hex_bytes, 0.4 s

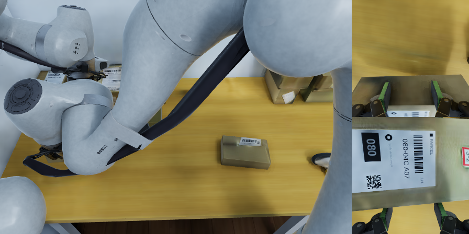R -262 623 380, -3 97 26, 98 -1 18, 73. L -287 625 514, -10 95 -29, 97 15 18, 71. Camera 716, 1 76 65, 100 -1 0

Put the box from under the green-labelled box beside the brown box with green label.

76478096B7A77F08E52D283E80497A84F8098D931B
